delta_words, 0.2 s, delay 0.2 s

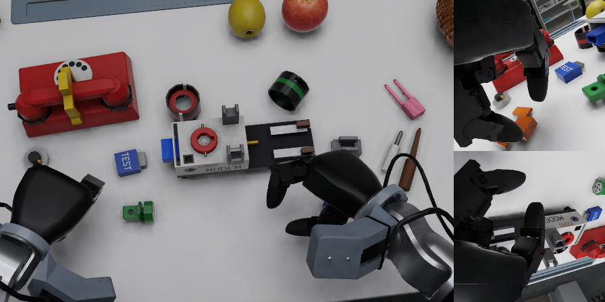R 73 698 167, -56 80 -22, -59 -19 79, 26, tips 4 67 127, 3 100 122, -41 42 60. L -207 741 172, -16 97 16, -64 2 -77, 35, tips 4 -62 120, 1 -110 126, -40 -49 61. Camera 776, 0 94 34, 100 0 0

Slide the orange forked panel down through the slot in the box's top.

R tipaway 0 open 6t500500500i500500500 L left 11 up 1 ccw 2 tipleft 1 open 7t500499500i500501500
